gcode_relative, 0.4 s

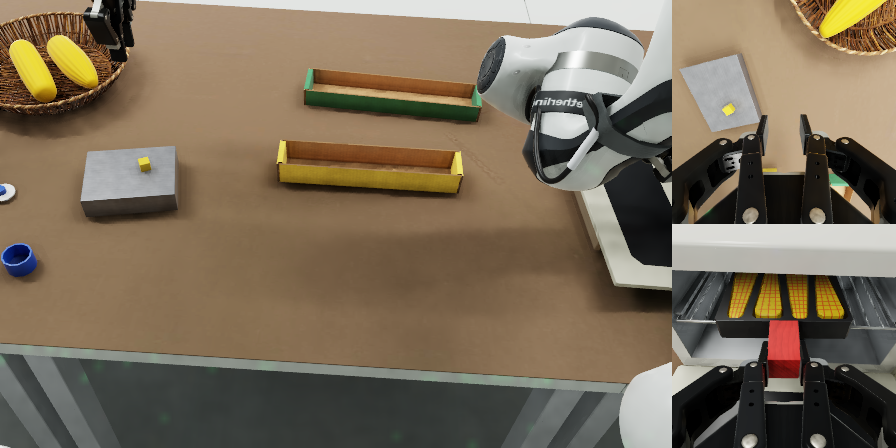R 432 -509 123, 6 -91 -41, -100 -8 2, 27. L 559 286 171, 0 0 -100, 100 -5 0, 35. Camera -246 -17 721, 66 -1 -75, 3 -100 4

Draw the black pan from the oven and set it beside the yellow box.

T1 G91 G1 X-1.9 Y44.2 Z0.4 A0.2 B0.1 C0.2 S0.0
T2 G91 G1 X0.0 Y0.0 Z0.0 A0.0 B0.0 C0.0 S35.7
